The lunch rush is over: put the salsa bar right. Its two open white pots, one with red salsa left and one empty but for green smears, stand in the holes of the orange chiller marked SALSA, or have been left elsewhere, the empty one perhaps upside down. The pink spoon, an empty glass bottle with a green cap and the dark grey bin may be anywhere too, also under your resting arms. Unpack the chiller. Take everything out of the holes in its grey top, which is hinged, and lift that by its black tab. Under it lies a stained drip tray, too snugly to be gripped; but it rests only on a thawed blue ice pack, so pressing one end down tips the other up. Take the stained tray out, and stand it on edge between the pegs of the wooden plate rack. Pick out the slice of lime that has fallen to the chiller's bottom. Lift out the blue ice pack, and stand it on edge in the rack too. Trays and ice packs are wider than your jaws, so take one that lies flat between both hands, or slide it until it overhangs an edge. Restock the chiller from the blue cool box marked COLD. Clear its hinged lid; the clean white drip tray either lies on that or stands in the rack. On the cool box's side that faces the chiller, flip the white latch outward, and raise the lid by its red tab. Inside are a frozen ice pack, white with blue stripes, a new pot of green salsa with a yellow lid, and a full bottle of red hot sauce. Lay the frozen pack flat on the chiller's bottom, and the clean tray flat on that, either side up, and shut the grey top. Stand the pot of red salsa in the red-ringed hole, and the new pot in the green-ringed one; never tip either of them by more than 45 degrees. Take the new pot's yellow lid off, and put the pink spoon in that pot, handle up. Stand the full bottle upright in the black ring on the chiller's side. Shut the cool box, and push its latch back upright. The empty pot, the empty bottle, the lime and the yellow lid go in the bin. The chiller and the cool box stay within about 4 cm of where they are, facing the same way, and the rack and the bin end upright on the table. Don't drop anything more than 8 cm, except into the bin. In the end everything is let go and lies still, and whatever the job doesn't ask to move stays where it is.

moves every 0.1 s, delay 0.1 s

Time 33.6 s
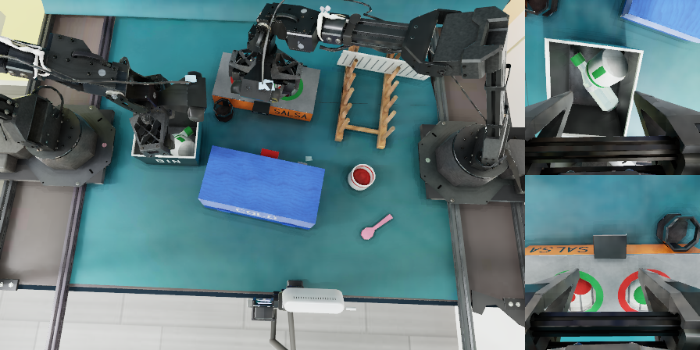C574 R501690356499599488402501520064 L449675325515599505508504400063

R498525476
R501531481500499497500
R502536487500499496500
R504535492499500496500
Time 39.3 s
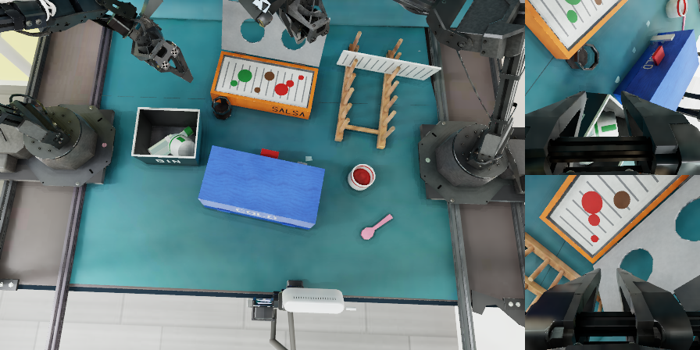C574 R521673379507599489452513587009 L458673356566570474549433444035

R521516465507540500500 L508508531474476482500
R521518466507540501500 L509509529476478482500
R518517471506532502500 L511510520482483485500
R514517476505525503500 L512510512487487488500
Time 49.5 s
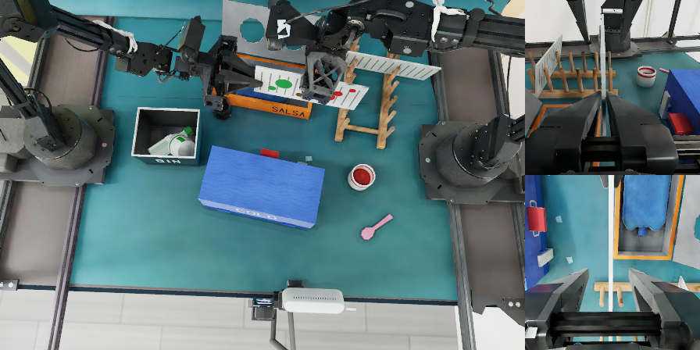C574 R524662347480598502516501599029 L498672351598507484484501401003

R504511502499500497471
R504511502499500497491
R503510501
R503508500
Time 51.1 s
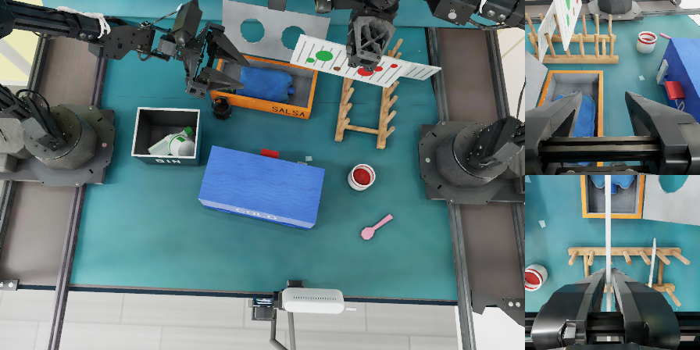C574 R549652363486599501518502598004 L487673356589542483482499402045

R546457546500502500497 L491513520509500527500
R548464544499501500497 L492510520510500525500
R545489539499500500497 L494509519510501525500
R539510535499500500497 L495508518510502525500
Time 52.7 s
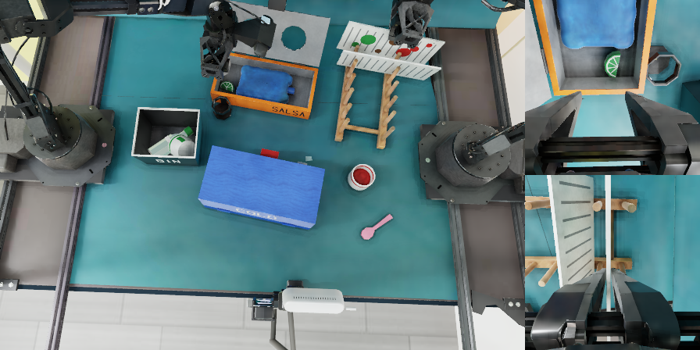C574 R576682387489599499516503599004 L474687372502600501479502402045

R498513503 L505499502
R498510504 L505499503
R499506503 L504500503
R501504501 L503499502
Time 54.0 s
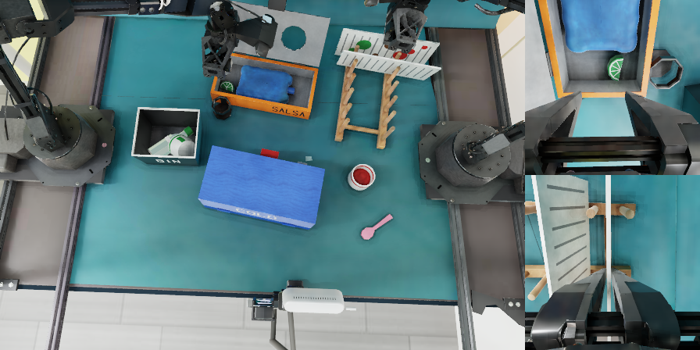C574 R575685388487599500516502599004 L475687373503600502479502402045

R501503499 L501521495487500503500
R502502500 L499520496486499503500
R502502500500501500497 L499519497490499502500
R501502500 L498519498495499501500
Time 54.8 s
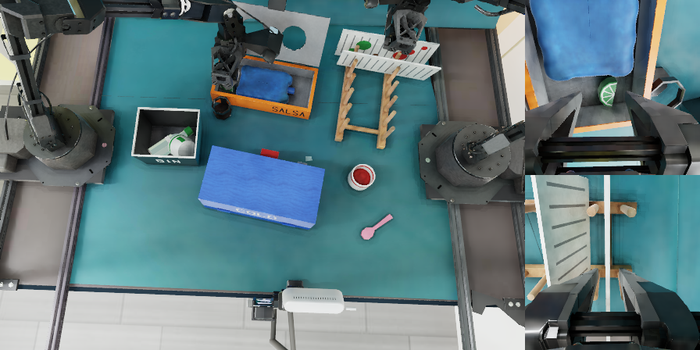C574 R576686387488599500516502599024 L478699371500599487480487403045

R496482503502500501500 L495511497
R494471501 L495506497
R485461495505492503500 L494504497
R476458487507485503500 L495504497
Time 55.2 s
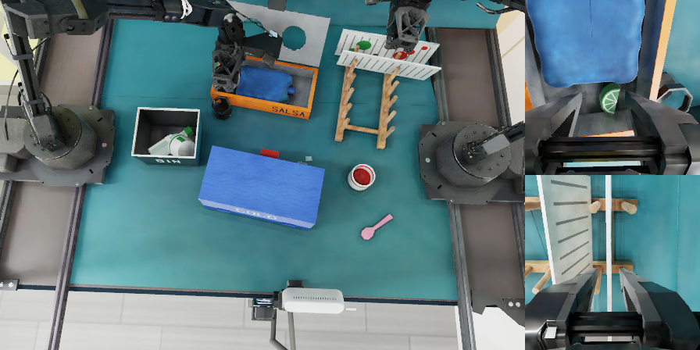C574 R576681387489599499515503599024 L478701370501599487480488403045

R460466477511473505500 L495504497
R449475471514465506500 L496502498
R442485468516461508500 L497502499499500501464
R442491468516461508500 L499501500499501500464
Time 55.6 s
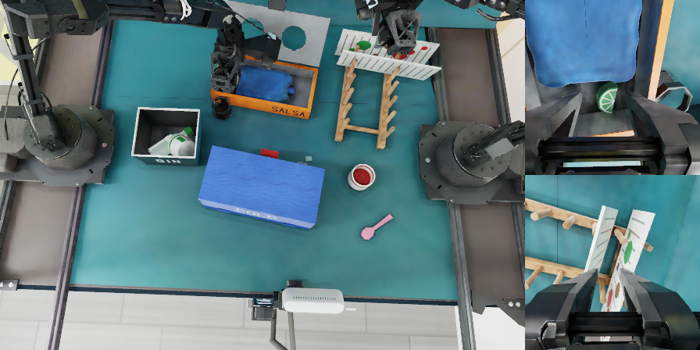C574 R563675380485599506483492598024 L477702370500599486480487403038

R443498467516461508524 L500499500500500500478
R444503466516462507524 L501496501501500499493
R444510467515462507513 L501487502501500499493
R445514466515462506500 L501477502501500499493
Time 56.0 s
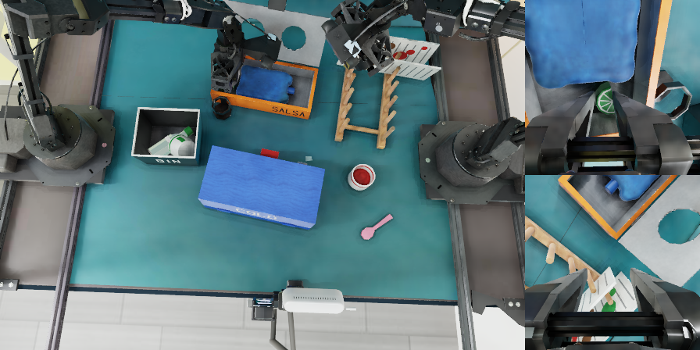C574 R540676370471595515435469570047 L477702370500599486479486403017

R448518469514463507500 L499464499
R450520470514463507500 L499455499
R460521477511471507500 L492451490503498497490
R469522482509477506500 L483451481504496497490
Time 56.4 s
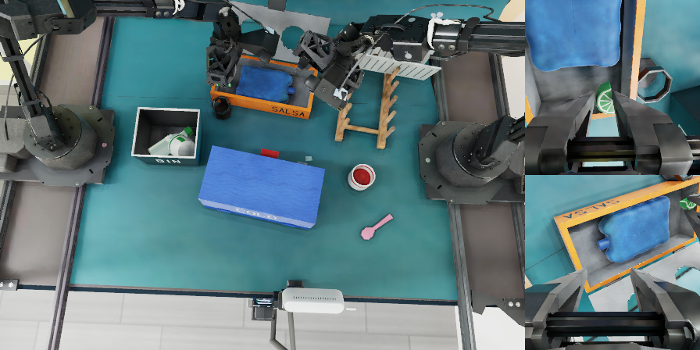C574 R522684361459590515414457528047 L475691368500599486480486403017

R481517491505488505500 L470454467505494495490
R490514495502496503500 L462459455506493494490
R495506497 L456466448507492493490
R496500497 L453473446507492493490
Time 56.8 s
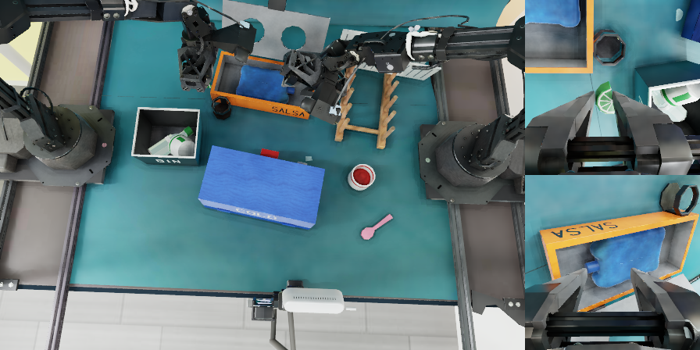C574 R518690360455588515413453517047 L461677353507599492488493401017

R497497496 L452482447507492494490
R497497496 L451490449506491495490
R497497497 L457503459506491497490
R499498498 L464512468505492499490
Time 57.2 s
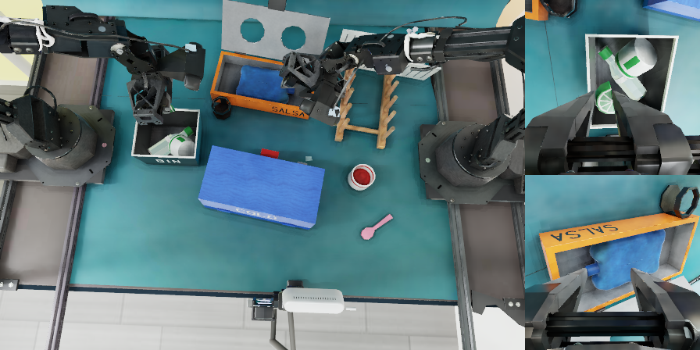C574 R517690359455588515413453516047 L443673335514599500500499400017

R499498500 L479523482504494499490
R499498500 L491529492503497499490
R499497500 L500526499
R499498501 L502521501501499499490
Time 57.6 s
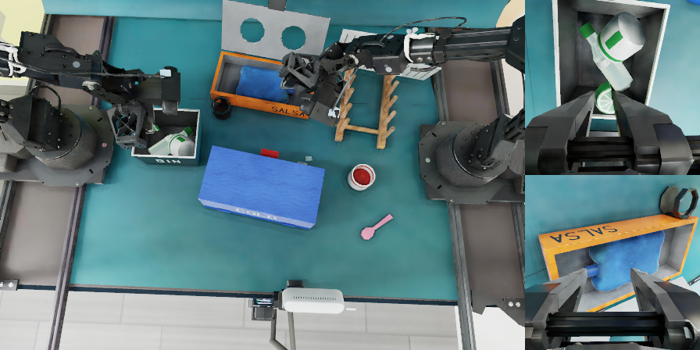C574 R517690359454588515414452516047 L438681330516599503506502400017

R500498500 L502513501
R499498500 L501507501
R499498500 L501505501
R499497500 L500504501
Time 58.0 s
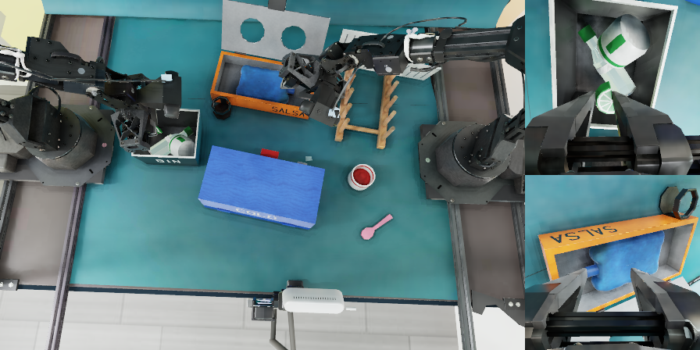C574 R517690359454588515414452516047 L438683330518598504506503400017

R500498500 L501503501
L500503501
L500502501
hold
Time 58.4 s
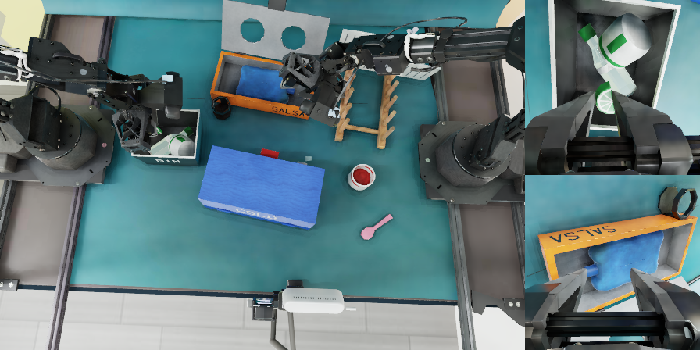C574 R517689359454588515414452516047 L438684330516599504506503400017

hold
hold
hold
L501500499500500500531
L501500500500500500531
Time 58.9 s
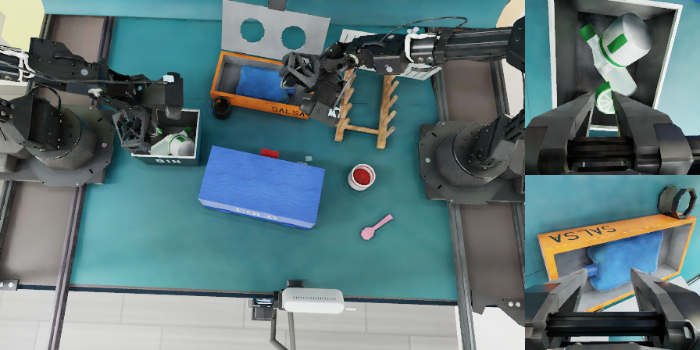C574 R517689359454588515414452516047 L438684330516599504506503400021

L503497500500500499522
L505495500500500498505
L505485501
L506475502
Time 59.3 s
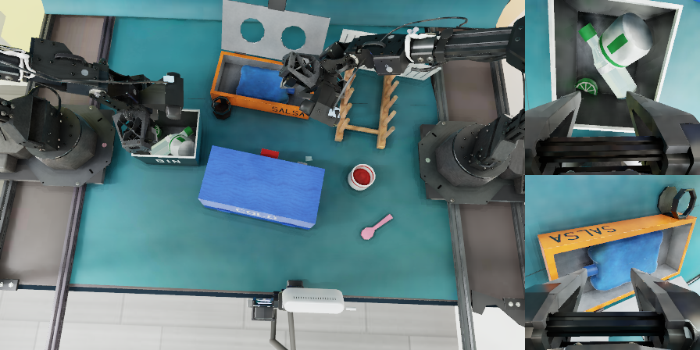C574 R517689359454588515414452516047 L438684330516599504507503400047

L509471508503508498500
L514470514506517497500
L522476523509526495500
L529482529510531494500
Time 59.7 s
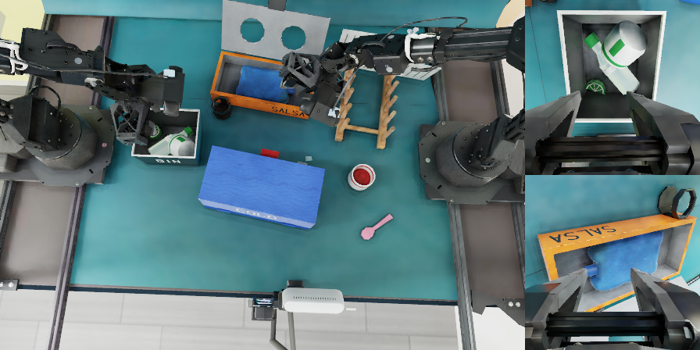C574 R517689359454588515414452516047 L442675334520598506486509401047

L533490532511534493500
L535493533511534492500
L535496531511533492500
L534498530510532492500
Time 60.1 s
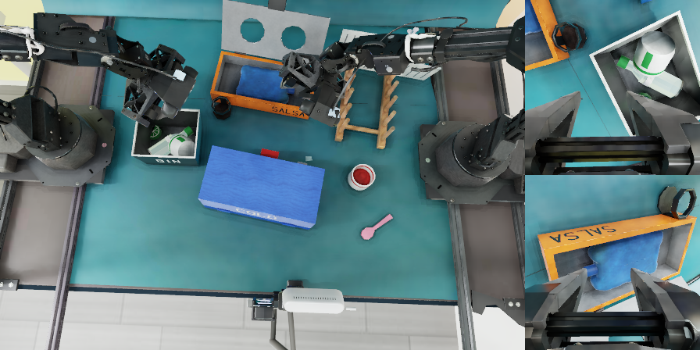C574 R517689359454588515414452516047 L453674346531595508445525420047

L533500528510531492500
L533500528509530492500
L531502527509529492500
L531503526508528492500
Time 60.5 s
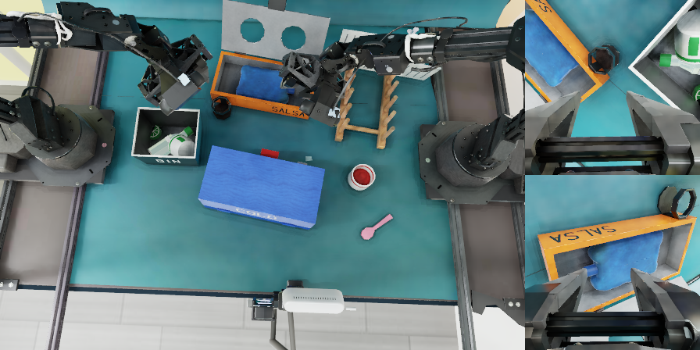C574 R517689359454588515414452516047 L464675354540592505422537450047

L530505526508527492500
L528507525508527493500
L526510523508527493500
L524512520507527493500
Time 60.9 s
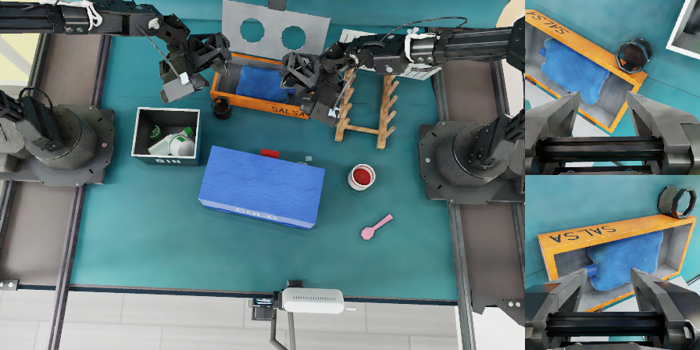C574 R517689359454588515414452516047 L475679363547588498412547488047

L519513515506522493500
L514514512504516494500
L510512508502508495500
L507508507501502496500
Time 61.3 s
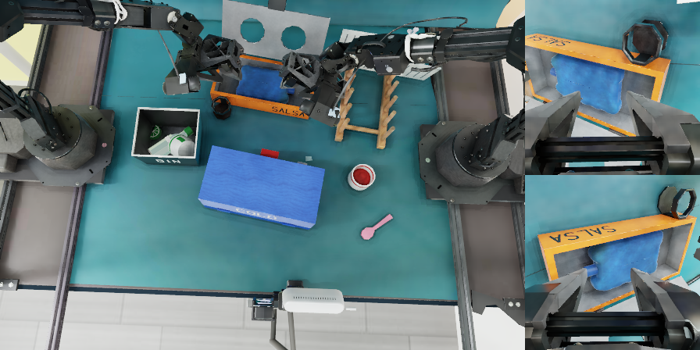C574 R517689359454588515414452516047 L482686367551586490416552517047

L504502505500499497500
L501498504
L500497503
L499497503
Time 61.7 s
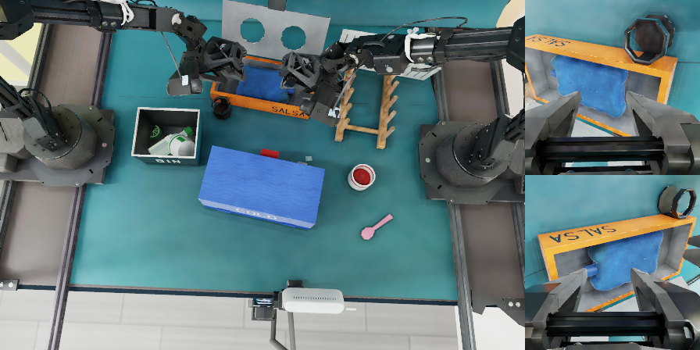C574 R517689359454588515414452516047 L484688368552585490418553519047

L498497503
L499496503
L499497502
L499497500
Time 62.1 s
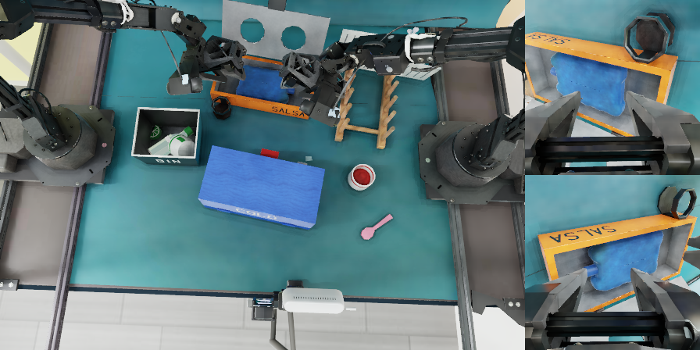C574 R517689359454588515414452516047 L483688368553584490418554518047

L500497500
L500497500
L500498501
hold
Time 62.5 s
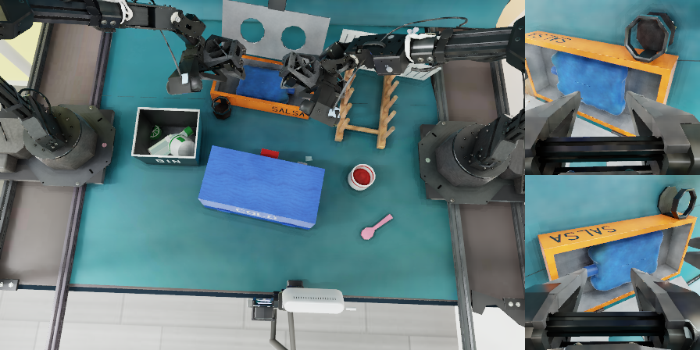C574 R517689359454588515414452516047 L483687369553584490418554517047

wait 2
R500506500 L498504499
R501513500 L497509499
R501517501 L497512499
R501520501 L497514500500499501500
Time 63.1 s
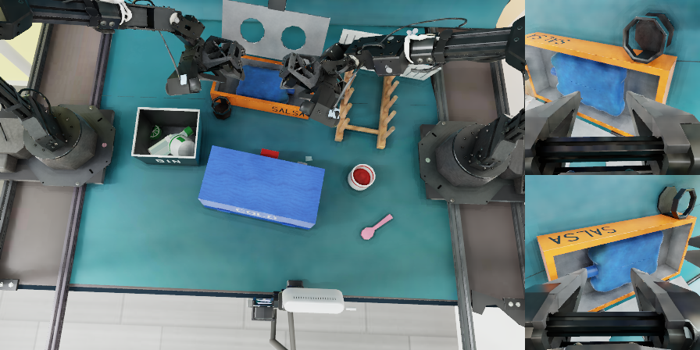C574 R517691359453587515414451516047 L483688368554584490418555518047

R501519501 L498518500
R500516501 L499519500
R500513500 L498518499
R500510501 L499515499
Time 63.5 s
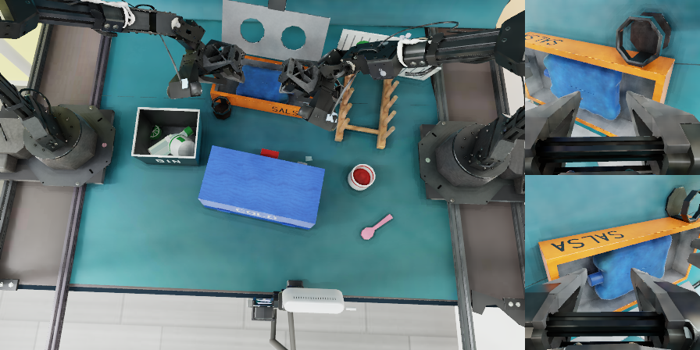C574 R516695359453587515414451516047 L483692369554584491418555518047

R496510501 L499513498
R494512501 L500511498
R490512502 L502512497
R487511503 L505513496
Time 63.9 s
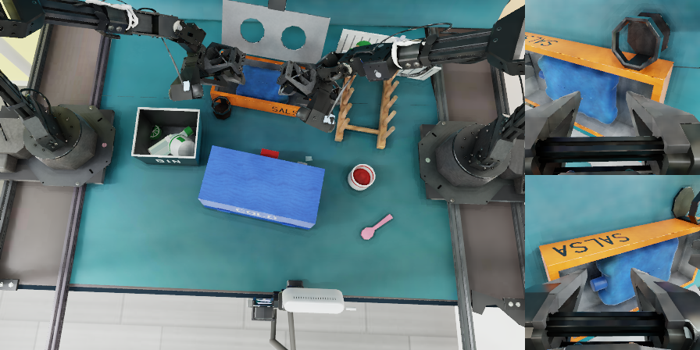C574 R515698360454587515414452517047 L483695369554584491418555517047

R489510501 L509513495
R492510499 L512513495
R495507499 L511512496
R497506498 L509511497
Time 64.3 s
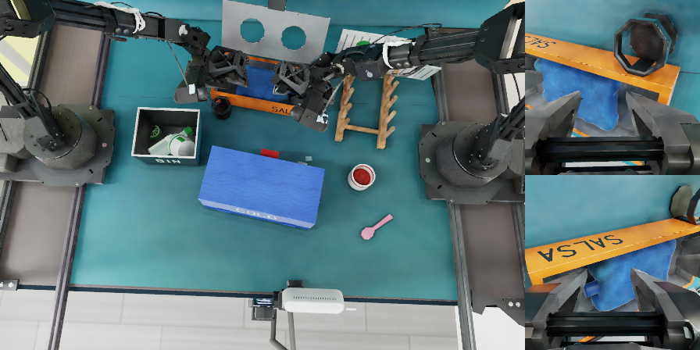C574 R513700361453587516414451517047 L486697368554584492418555517047

R498505497 L506509497
R497505497 L504507497
R495502498500499500500 L505504497500502500500
R494499498500499502500 L506502497499502499500
